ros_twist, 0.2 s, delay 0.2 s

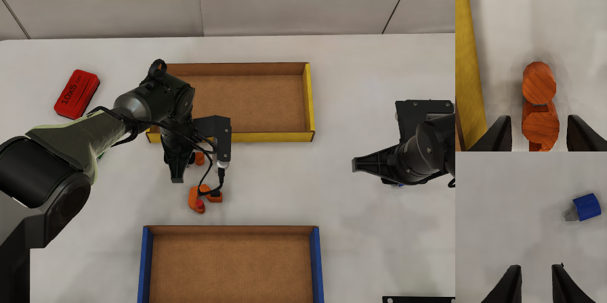R 267 -270 128, 17 0 -99, 0 -100 0, 18. L 342 91 35, 0 0 -100, -100 1 0, 36. Camera -9 -11 857, 40 2 -92, 0 -100 -2

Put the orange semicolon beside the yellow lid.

right_twist: {linear: {x: 0.000, y: 0.000, z: 0.000}, angular: {x: 0.00, y: 0.00, z: 0.00}}
right_gripper: {position: 0.019}
left_twist: {linear: {x: 0.003, y: 0.002, z: -0.003}, angular: {x: 0.01, y: 0.01, z: 0.00}}
left_gripper: {position: 0.036}
